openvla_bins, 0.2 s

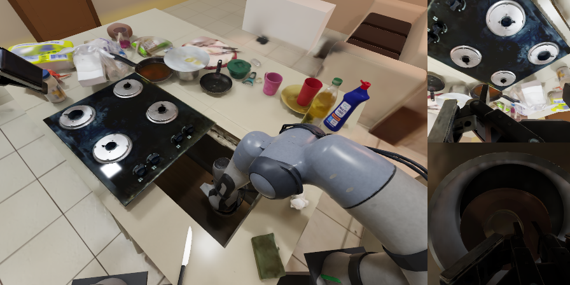R 48 312 1039, 3 66 75, -65 -56 51, 17. L -347 -93 326, -12 8 99, -99 5 -13, 88. Camera 1077, 5 -58 -81

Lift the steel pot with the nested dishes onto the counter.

120 111 111 133 121 118 83 128 128 128 128 128 128 254
